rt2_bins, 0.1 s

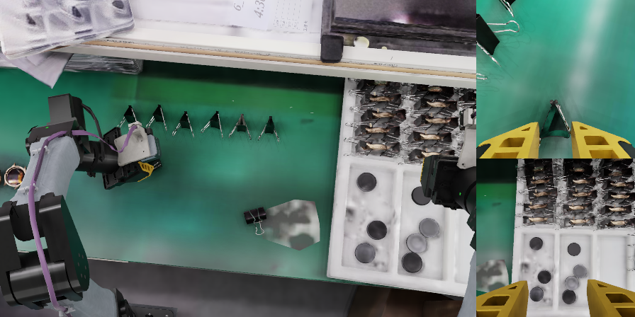R 274 -278 314, 51 -1 -86, 0 -100 1, 38. L 311 216 47, 19 -63 -75, -95 -32 3, 19. Camera 57 10 1046, 27 3 -96, 10 -100 0

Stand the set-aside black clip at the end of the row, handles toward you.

0 128 128 128 128 128 128 150 132 122 138 130 121 138 255
